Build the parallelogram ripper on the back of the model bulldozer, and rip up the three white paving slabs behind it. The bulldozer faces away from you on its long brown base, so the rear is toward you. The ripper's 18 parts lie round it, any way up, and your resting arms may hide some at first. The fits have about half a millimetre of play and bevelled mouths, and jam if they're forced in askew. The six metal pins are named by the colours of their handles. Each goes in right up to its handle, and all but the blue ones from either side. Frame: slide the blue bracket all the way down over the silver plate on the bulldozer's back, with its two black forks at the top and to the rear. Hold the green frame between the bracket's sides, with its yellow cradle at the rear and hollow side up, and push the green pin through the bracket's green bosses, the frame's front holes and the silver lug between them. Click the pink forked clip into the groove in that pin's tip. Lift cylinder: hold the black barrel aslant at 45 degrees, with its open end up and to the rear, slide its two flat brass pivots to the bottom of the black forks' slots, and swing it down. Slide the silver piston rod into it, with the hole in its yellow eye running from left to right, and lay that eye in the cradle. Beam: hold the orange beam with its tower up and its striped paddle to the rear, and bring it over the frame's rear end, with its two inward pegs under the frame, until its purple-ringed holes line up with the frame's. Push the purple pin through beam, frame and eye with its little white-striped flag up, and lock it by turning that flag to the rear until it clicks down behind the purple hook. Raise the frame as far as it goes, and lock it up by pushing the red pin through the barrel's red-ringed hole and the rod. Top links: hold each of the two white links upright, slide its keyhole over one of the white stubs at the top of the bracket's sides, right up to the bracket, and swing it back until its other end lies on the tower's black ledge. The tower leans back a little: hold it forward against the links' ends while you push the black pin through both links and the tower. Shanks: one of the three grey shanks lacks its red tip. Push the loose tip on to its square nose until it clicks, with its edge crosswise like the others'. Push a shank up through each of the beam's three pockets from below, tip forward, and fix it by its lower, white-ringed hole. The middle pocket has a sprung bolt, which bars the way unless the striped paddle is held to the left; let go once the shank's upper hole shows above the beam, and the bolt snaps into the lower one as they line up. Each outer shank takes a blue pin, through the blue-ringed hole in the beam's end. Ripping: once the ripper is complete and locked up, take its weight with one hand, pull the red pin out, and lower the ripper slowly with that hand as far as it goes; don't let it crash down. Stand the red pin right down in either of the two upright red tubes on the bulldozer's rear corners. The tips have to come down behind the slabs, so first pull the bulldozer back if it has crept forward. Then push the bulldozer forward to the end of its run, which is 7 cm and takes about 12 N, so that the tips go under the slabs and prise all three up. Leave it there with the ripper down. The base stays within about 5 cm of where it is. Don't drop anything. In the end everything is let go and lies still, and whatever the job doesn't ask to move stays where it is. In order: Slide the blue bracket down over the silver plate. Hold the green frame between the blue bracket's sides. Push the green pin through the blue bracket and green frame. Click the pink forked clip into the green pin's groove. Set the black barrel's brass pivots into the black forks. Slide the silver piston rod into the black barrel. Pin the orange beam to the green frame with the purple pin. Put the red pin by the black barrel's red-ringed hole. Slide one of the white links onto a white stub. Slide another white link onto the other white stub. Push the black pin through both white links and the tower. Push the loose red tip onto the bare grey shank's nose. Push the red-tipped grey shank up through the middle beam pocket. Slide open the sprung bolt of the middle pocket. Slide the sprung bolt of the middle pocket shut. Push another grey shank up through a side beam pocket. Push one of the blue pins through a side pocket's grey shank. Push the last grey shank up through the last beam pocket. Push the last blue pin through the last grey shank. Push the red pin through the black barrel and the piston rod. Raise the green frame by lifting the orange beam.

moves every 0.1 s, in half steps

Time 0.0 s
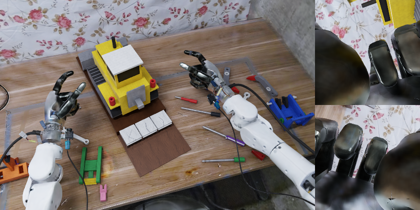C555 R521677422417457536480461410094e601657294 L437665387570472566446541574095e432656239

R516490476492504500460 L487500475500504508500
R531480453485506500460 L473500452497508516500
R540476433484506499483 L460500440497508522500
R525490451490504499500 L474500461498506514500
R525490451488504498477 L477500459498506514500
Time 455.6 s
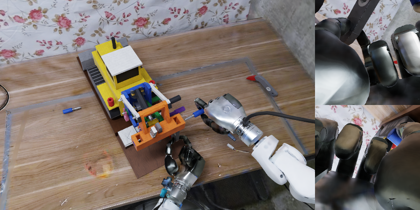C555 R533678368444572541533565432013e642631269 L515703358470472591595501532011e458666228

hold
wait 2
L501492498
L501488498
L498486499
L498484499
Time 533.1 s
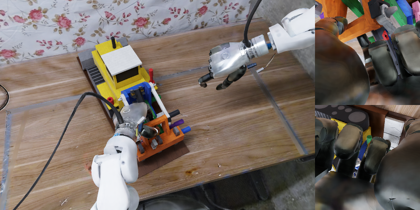C555 R541665385479596482598520492031e625600322 L496677357543586527452496588018e435657240

R504504495 L501508496
R503504497 L499508497
R503504497 L499506497
R501502496 L501506496
L501508496
L499508497
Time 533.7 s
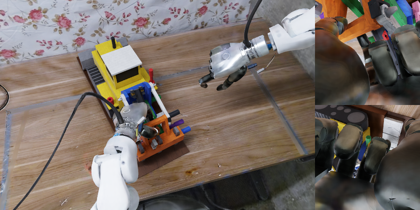C555 R542666384479596481598519491031e626600322 L496677357543586527452496588018e435657240

L497506503
L493506510
L489506515
L488506517
L488506519
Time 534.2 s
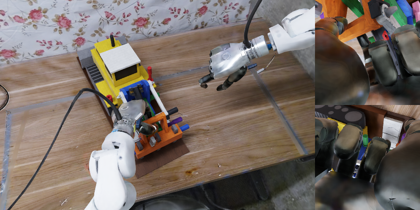C555 R542666384479596481598519491031e626600322 L494677360543586526453497588018e434657242

L488506519
L488506519
L488506517
L488506517
L488506517
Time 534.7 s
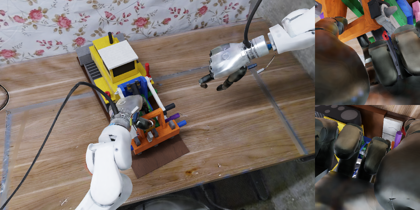C555 R542666384479596481598519491031e626600322 L492677364543586526453497588018e434656244

L488506519
L485506521
L485506521
L487506521
L488506519
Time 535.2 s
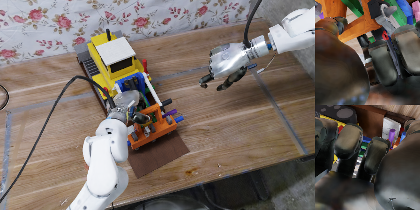C555 R542666384479596481598519491031e626600322 L490677368543586526453497588018e434655246

L489506515
L493506510
L494506506
L494506505
L494506506
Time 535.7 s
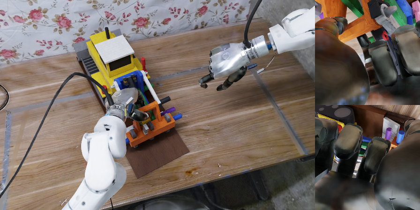C555 R542666384479596481598519491031e626600322 L489677370543586526453497588018e434655248

L494506506
L494506506
L494506506
L494506506
L494506506
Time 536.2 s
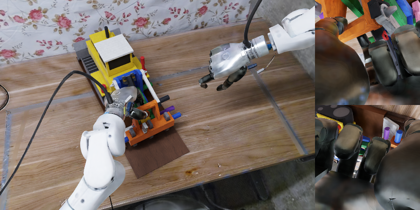C555 R542666384479596481598519491031e626600322 L488677372543586526453497588018e434655248

L496506505
L497506503
L497506501
L497506501
L497506501
L497506501
L497506501
L497506501
L497506501
L497506503
L496506505
L496506505
L494506506
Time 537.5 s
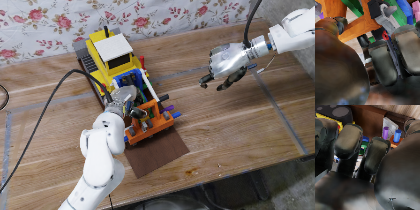C555 R542666384479596481598519491031e626600322 L488677372543586526453497588018e434655249

L500500500
hold
L501500498
hold
hold
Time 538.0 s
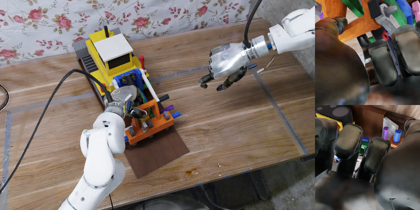C555 R542666384479596481598519491031e626600322 L488677372543587526453497588018e434655249

L500500500500500500514
L500500500500500500506
hold
hold
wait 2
L501500498501502498508
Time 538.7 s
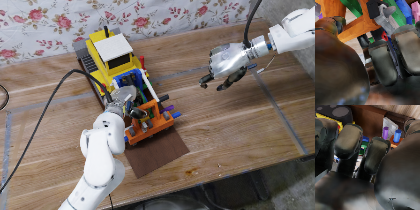C555 R542666384479596481598519491031e626600322 L487677372543587526453497588022e434655249

L499500497501502498508
L497500497500500500512
L499500497500500500509
L501500498500500500505
hold
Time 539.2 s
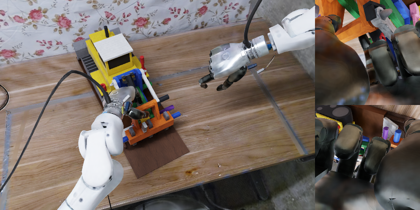C555 R542666384479596481598519491031e626600322 L486677372543587526452497588033e433654248

hold
L503500497
L503500497
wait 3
L490478493
L477456487
L452436485502502501500
